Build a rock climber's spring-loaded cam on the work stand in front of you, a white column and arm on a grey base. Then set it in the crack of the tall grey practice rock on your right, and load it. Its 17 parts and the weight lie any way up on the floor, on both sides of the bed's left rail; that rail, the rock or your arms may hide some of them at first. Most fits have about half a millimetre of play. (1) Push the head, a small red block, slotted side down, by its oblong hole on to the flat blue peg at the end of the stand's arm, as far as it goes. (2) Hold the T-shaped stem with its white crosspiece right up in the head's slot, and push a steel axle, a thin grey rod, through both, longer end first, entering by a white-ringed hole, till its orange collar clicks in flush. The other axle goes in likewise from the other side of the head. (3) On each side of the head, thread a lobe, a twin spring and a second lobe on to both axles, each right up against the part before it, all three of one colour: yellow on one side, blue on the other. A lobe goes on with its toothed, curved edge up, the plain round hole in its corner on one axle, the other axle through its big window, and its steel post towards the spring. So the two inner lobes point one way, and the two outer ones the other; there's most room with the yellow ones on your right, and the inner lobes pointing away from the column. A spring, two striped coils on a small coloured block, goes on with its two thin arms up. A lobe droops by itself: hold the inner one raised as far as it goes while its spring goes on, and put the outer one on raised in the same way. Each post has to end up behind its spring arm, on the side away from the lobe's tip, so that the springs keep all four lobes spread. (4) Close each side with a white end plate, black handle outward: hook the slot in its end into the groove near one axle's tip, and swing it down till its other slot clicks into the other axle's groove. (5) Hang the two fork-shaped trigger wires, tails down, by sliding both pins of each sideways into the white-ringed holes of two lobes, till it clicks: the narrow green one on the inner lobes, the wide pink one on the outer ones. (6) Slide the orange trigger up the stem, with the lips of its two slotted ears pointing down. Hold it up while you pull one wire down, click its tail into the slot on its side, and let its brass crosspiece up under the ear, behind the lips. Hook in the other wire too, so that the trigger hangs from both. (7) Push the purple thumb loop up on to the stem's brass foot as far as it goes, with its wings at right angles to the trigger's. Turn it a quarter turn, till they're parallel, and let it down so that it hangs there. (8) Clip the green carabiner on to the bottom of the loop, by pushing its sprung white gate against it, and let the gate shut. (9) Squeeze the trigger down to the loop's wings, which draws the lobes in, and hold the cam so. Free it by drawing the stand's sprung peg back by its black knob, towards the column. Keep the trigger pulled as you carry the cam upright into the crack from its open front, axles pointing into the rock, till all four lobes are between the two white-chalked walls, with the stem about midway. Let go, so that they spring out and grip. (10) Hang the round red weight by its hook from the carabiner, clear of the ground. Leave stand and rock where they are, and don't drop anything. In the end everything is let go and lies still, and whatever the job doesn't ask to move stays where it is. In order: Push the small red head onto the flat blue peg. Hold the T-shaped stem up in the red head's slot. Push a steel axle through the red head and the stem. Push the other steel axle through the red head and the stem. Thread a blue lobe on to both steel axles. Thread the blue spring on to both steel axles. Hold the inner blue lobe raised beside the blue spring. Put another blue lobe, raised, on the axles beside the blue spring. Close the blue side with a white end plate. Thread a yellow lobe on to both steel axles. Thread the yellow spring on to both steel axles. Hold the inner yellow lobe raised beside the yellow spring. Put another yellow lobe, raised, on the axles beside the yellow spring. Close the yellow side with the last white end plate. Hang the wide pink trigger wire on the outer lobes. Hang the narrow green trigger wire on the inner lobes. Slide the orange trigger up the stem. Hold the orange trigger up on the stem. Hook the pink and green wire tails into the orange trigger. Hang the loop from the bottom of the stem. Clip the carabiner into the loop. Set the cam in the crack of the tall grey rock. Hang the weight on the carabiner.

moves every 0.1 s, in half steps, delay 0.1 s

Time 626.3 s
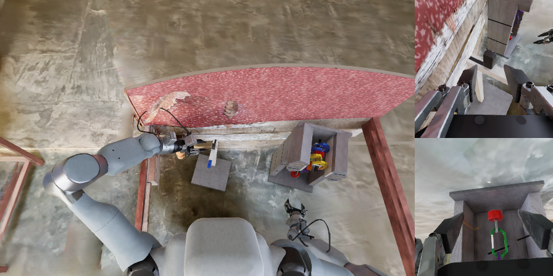C566 R626856306527571565407501537077e641734212 L500773358579556524528502404037e405664292

R496496486
R498496492
hold
R501496503
